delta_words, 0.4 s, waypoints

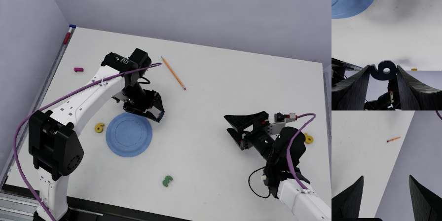R 220 674 216, -38 40 83, -32 -90 29, 75. L -26 692 253, 34 92 -20, 44 4 90, 39. Camera 779, 0 93 36, 100 0 0

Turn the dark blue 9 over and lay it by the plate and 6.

R right 60 down 10 near 10 tipnear 8 ccw 9 tipright 12 close 1 L left 45 up 5 away 15 tipaway 9 tipleft 14 close 39
